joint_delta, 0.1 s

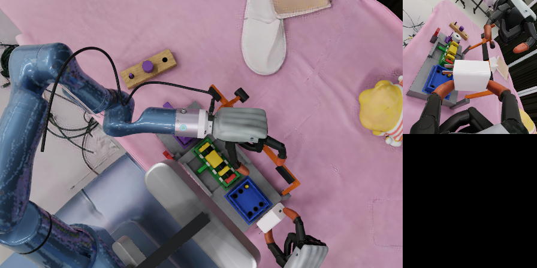R joints 24 -111 -3 -54 -93 99 33, 342 -116 174, 32 85 -42, 78 2 63, 50, tips 29 96 123, 23 138 141, 4 69 73, -14 77 68, -33 79 67. L joints -55 -87 -6 -87 80 61 -22, 388 -11 231, -17 -82 -55, 82 -42 38, 60, tips -16 83 130, -3 136 152, 7 71 81, 25 77 72, 45 80 77. Camera 223 -9 1374, 10 11 -99, 74 -67 0

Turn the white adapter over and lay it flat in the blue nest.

R485502506466518497526450t500500500i500500500r500500500 L492444479494461494528508t500500500i500500500l500500500
